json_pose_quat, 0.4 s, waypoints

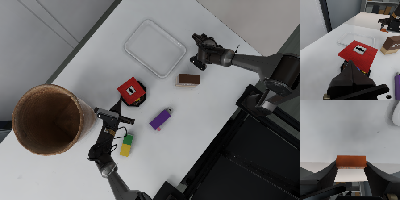R 329 -377 73, 5 -58 -82, 100 5 3, 60. L 464 80 133, 35 -86 -37, -93 -38 0, 0. Camera 335 44 938, 5 -6 -100, -77 -64 0
{"right": {"position": [0.329, -0.377, 0.073], "rotation": [0.227, 0.661, 0.687, -0.201], "gripper": 0.060}, "left": {"position": [0.464, 0.080, 0.133], "rotation": [0.313, 0.688, -0.462, 0.464], "gripper": 0.000}}

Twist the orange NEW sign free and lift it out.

{"right": {"position": [0.332, -0.396, 0.052], "rotation": [0.242, 0.649, 0.683, -0.232], "gripper": 0.019}, "left": {"position": [0.473, 0.094, 0.138], "rotation": [0.291, 0.698, -0.450, 0.475]}}
